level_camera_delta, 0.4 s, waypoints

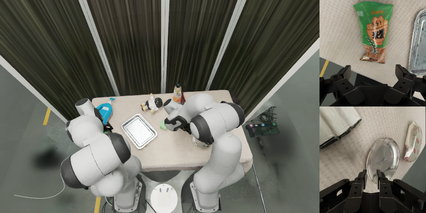R 223 1162 505, 56 78 -30, 70 -63 -34, 20. L -374 1066 430, 15 96 -22, 82 0 57, 85. Camera 1224, -1 85 53, 100 1 0

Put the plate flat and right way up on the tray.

R502513503501502497501 L500500500500500500501
